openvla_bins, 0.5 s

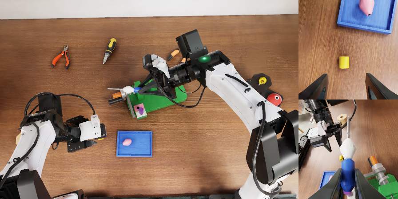R -19 -31 731, -89 32 33, -7 -81 58, 15. L -189 125 832, 44 23 87, 19 92 -34, 43. Camera 883, -1 -36 -93

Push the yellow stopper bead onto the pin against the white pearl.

128 128 128 128 128 128 0 128 130 132 125 129 127 118
